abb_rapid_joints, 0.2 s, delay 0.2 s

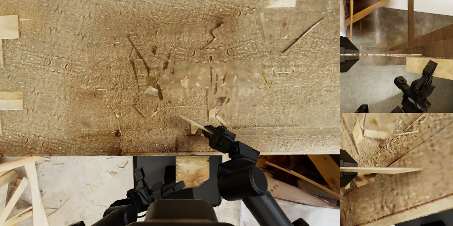R joints 34 -23 26 -129 -141 -51 -46, 163 -118 30, 19 38 -91, -88 48 2, 6. L joints 25 20 -59 -52 75 -12 -67, -70 -13 -7, 35 -94 0, -1 0 100, 3. Camera 316 6 865, -10 2 -99, -2 -100 -2
T_ROB_R: MoveAbsJ [33.6,-23.4,26.3,-129.3,-141.1,-50.9,-45.8], vmax, fine, tool0;
T_ROB_R: g_MoveTo 5.9;
T_ROB_L: MoveAbsJ [25.5,20.2,-59.0,-51.5,75.5,-12.2,-67.1], vmax, fine, tool0;
T_ROB_L: g_MoveTo 2.5;

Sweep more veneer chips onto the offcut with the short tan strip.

T_ROB_R: MoveAbsJ [35.1,-23.6,26.9,-129.6,-139.3,-49.0,-45.9], vmax, fine, tool0;
T_ROB_R: g_MoveTo 5.2;
T_ROB_L: g_MoveTo 0.0;
